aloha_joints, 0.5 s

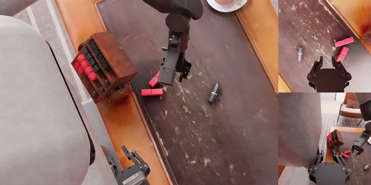R joints -3 83 -53 -134 26 -9 29, 105 -41 371, -10 90 -42, 99 11 0, 30. L joints -61 24 123 -53 -10 -25 -32, 360 124 72, -14 -40 -91, -73 66 -18, 30. Camera 141 -73 1124, 9 19 -98, 91 -42 0
[-1.070, 0.421, 2.145, -0.929, -0.169, -0.434, -0.565, 0.42, -0.048, 1.448, -0.927, -2.344, 0.446, -0.153, 0.505, 0.42]

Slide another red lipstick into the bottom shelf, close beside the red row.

[-1.048, 0.287, 2.185, -0.760, 0.068, -0.630, -0.701, 0.43, -0.048, 1.448, -0.927, -2.344, 0.446, -0.153, 0.505, 0.43]
